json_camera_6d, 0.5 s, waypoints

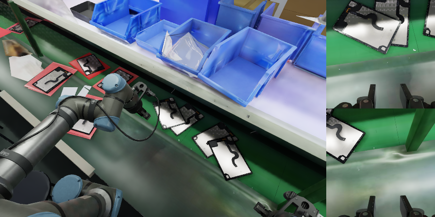R 358 370 646, 22 33 92, 73 57 -38, 36. L -88 32 920, 29 38 88, 71 52 -47, 36. Camera 975, 0 -62 -78
{"right": {"position": [0.358, 0.370, 0.646], "rotation": [0.651, -0.750, 0.118, 0.728, 0.573, -0.378], "gripper": 0.036}, "left": {"position": [-0.088, 0.032, 0.920], "rotation": [0.638, -0.761, 0.120, 0.713, 0.524, -0.466], "gripper": 0.036}}

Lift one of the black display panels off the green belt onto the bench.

{"right": {"position": [0.355, 0.382, 0.669], "rotation": [0.672, -0.729, 0.130, 0.711, 0.588, -0.385], "gripper": 0.036}, "left": {"position": [-0.068, 0.048, 0.941], "rotation": [0.660, -0.741, 0.124, 0.694, 0.537, -0.480], "gripper": 0.036}}
